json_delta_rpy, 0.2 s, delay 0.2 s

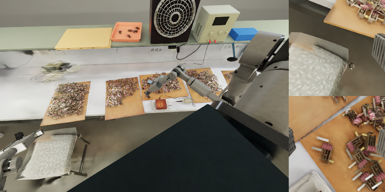R 543 -354 108, 54 14 -83, 47 -87 16, 81. L 602 436 108, 73 0 -68, 0 -100 -1, 81. Base. Head -31 54. Camera 53 -32 833, 50 -30 -81, -51 -86 0

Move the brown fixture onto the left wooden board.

{"right": {"position": {"x": -54.9, "y": -34.2, "z": -7.0}, "rotation": {"roll": -9.3, "pitch": 8.0, "yaw": 8.8}}}
